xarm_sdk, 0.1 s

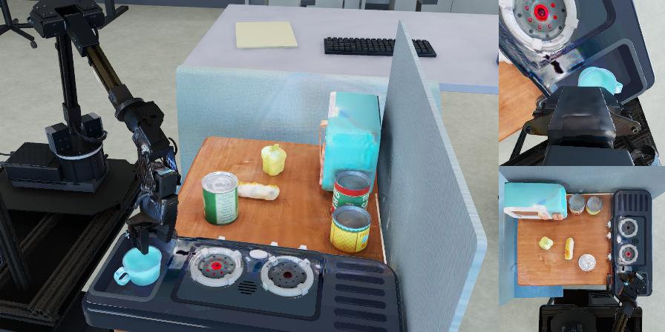R 227 -236 75, -11 -13 -99, -53 -83 16, 35. Camera 462 -796 598, -11 83 -55, 99 13 -1
arm.set_servo_cartesian([226.9, -235.7, 75.0, 170.6, 1.2, -33.0])
arm.set_gripper_position(621)

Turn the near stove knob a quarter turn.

arm.set_servo_cartesian([261.9, -213.8, 82.7, 163.2, 1.8, -42.8])
arm.set_gripper_position(661)
